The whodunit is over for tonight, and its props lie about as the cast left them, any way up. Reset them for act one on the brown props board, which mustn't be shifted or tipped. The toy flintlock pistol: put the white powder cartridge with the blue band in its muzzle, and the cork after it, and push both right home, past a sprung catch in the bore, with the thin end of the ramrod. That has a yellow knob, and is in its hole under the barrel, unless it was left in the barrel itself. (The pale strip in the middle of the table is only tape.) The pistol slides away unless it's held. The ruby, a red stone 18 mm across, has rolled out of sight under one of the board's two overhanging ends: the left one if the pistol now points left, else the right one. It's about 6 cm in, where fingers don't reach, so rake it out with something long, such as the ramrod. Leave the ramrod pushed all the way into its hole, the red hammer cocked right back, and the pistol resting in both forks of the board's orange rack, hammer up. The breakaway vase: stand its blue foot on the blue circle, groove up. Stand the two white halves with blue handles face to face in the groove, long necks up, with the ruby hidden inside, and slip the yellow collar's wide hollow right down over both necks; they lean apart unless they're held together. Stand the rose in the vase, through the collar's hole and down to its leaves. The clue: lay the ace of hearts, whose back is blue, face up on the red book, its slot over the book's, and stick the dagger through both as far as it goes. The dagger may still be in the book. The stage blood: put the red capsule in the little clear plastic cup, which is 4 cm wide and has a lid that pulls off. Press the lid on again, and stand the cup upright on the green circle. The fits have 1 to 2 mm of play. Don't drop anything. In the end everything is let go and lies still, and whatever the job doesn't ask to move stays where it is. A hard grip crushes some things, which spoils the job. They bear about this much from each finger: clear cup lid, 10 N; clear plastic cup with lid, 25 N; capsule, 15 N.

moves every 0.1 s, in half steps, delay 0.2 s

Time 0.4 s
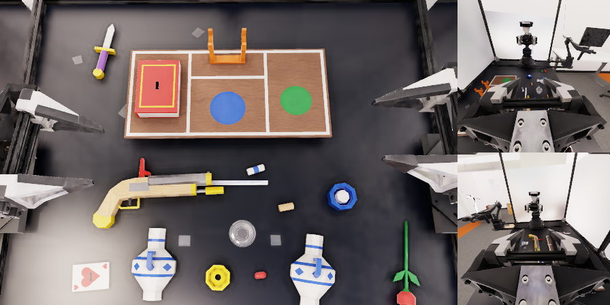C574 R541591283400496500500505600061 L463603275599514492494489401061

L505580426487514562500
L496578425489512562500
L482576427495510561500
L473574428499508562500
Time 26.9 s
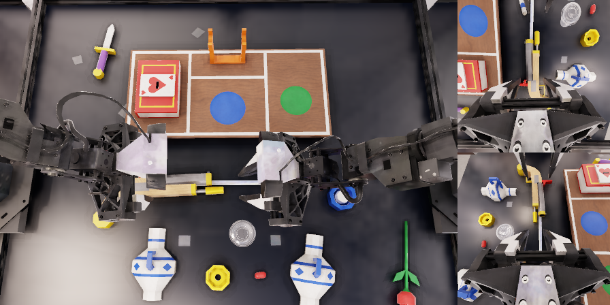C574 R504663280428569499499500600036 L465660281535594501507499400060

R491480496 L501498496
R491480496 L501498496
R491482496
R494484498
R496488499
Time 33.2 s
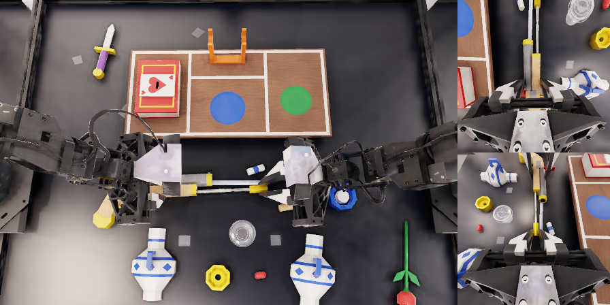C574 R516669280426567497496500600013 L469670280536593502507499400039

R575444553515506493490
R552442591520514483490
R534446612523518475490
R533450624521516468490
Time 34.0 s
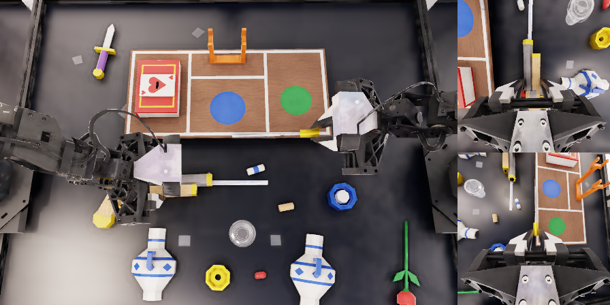C574 R538654306443580516500480598013 L469670280536593502507499400039

R585446580483490470490
R586450568477484481490
R584456557473482490490
R575466553472480504490
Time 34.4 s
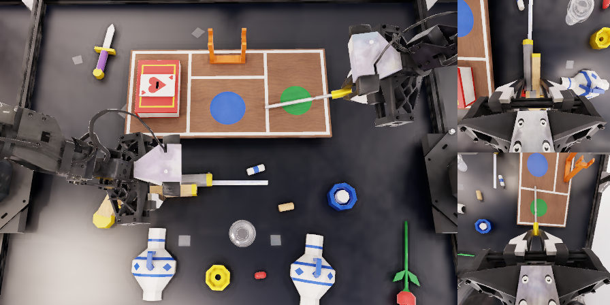C574 R552646321460591510490485598013 L469670280536593502507499400039

R571476552471480513490
R568496560474486525490
R567508567477490535490
R571532572485500541490
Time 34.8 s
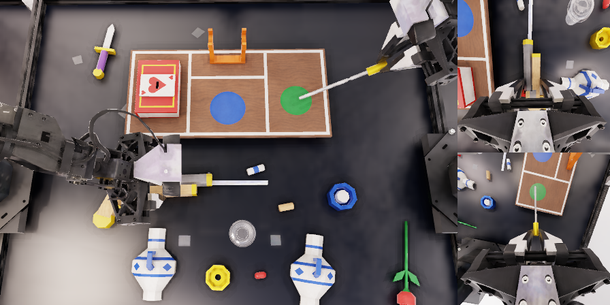C574 R566641330458590491475498597013 L469670280536593502507499400039

R575550573489508542490
R575572563493518537490
R574586552495522531490
R555594530494522518490
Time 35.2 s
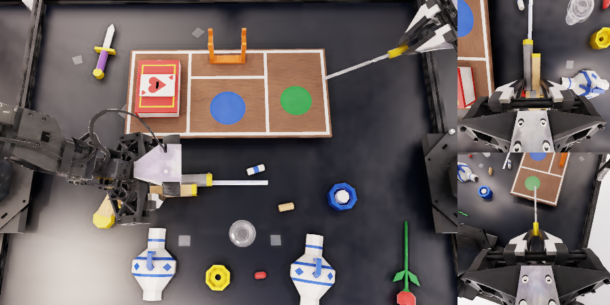C574 R579648341440578484473499596013 L469670280536593502507499400039

R534596511492520511490
R492576497492512507490
R463556493494506505490
R433528490
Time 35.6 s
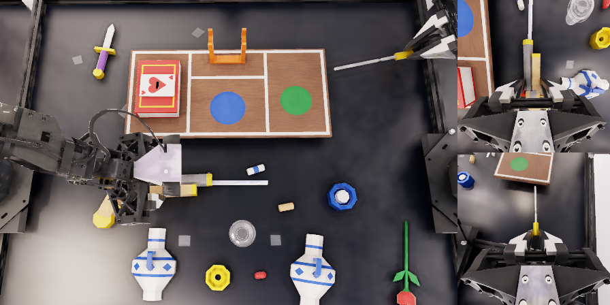C574 R588664348431572491484498599013 L469670280536593502507499400039

R413510486
R406502483
R406500483
R414498472
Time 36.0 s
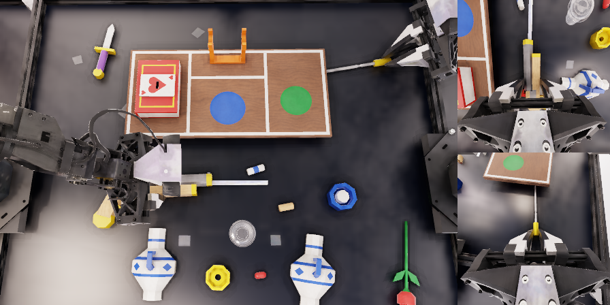C574 R578669347431572492486498599013 L469670280536593502507499400039

R424498459
R449496445496498502490
R469494435
R487494426
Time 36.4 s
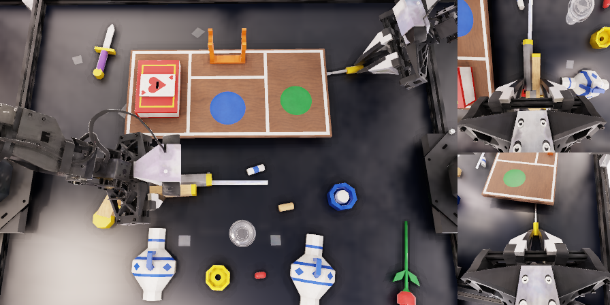C574 R564669342431571491485499599013 L469670280536593502507499400039

R493494425498498503490
R495496422498496503490
R495496422
R496496425498494503490
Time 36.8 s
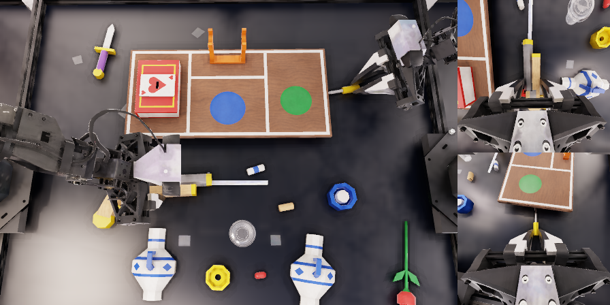C574 R562669331431572490484499599013 L469670280536593502507499400039

R495496426498494503490
R495496429496494502490
R495498429496492502490
R495498429496492502490
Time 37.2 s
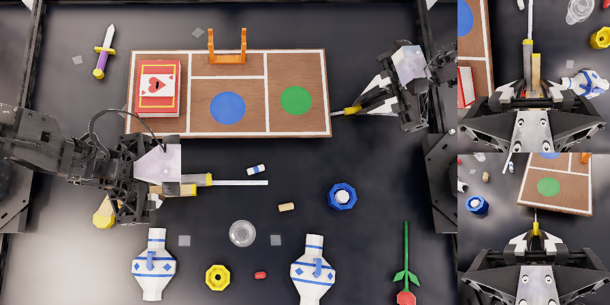C574 R562669319431571488481498598013 L469670280536593502507499400039

R497498430496492502490
R510494453496496502490
R525490476
R531488495496504502490
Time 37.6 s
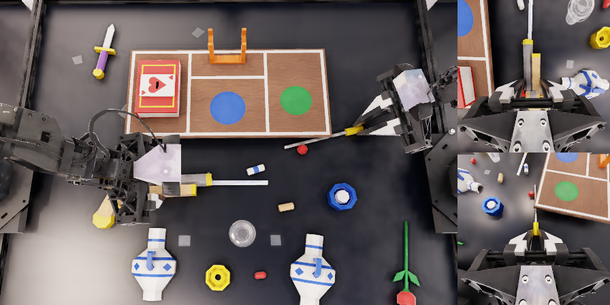C574 R562669308432572485477498597013 L469670280536593502507499400039

R533488502493506502490
R526490502493504502490
R518492499493502502490
R509494494
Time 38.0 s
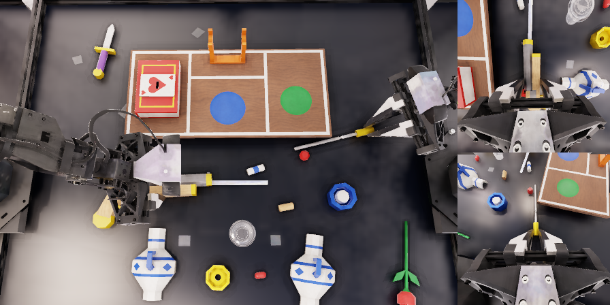C574 R567667309432572487478497597013 L469670280536593502507499400039

R503496492493500502490
R499498492495502504490
R498498493495502504490
R498498493
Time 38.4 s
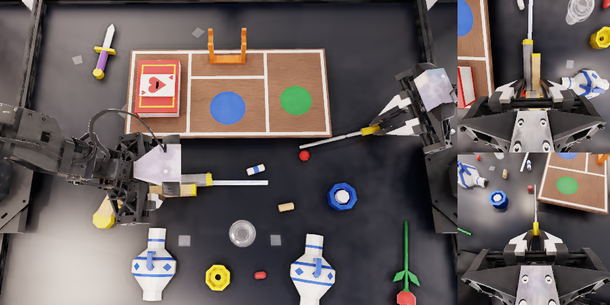C574 R569667309432572486478497597013 L469670280536593502507499400039

R498498493
R500500493
R499500494
R501500496
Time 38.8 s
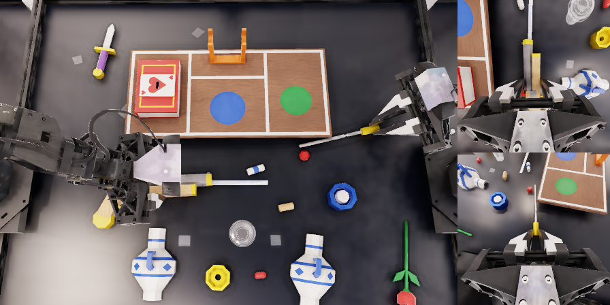C574 R569666309431571486478498598013 L469670280536593501507499400039

hold
hold
hold
hold
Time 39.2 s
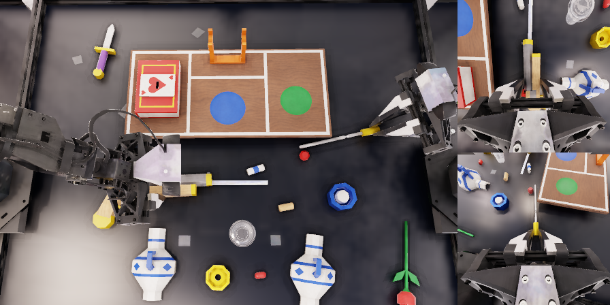C574 R569666308430570485479499598013 L469670280536593501507499400039

R499482494
R498464489
R476440505525494503490
R455426521548486506490
R427412521561482512490
R411402519566484519490
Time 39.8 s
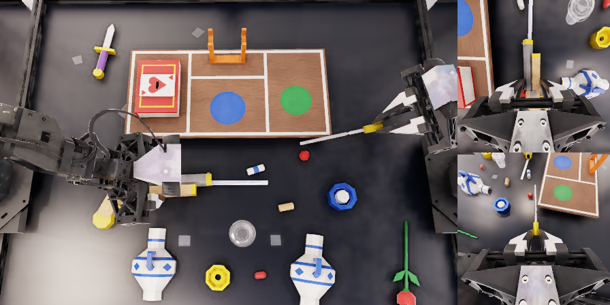C574 R567660308430571490478492597013 L469670280536593501507499400039

R405396494560488527490
R406392473552490531490
R419412441531492528490
R432432420516492522490
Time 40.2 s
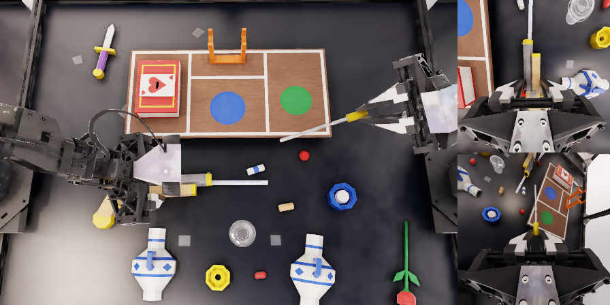C574 R554645308423564507471455585013 L469670280536593501507499400039

R446460435501498508490
R453480456491504498490
R453490490490510493490
R451494506493512492490
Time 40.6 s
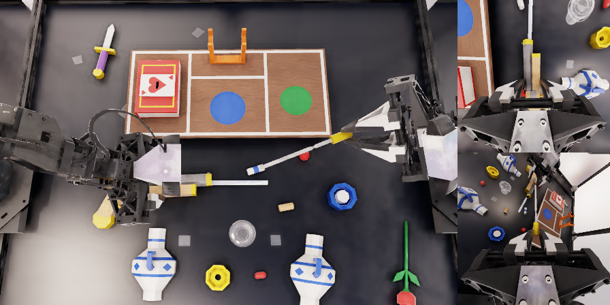C574 R544637295418557508471447580013 L469670280536593501507499400039

R447496511495514494490
R444496511494514495490
R440498508494514498490
R435498507494512501490
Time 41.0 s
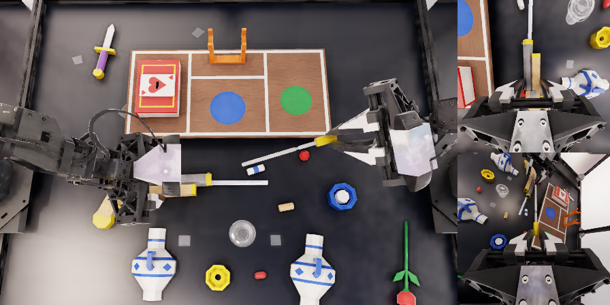C574 R538639295423563510475456586013 L469670280536593501507499400039

R431502499492510504490
R427502491492512504490
R445496494493506510490
R449496488496504509490
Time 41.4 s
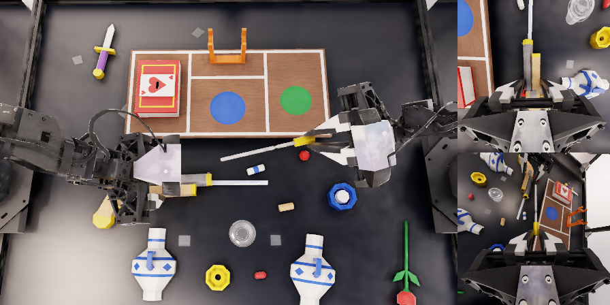C574 R530643296427567512479461590013 L469670280536593501507499400039

R457496488495498514490
R448498479495494514490
R451498479495490514490
R442512457488486513490
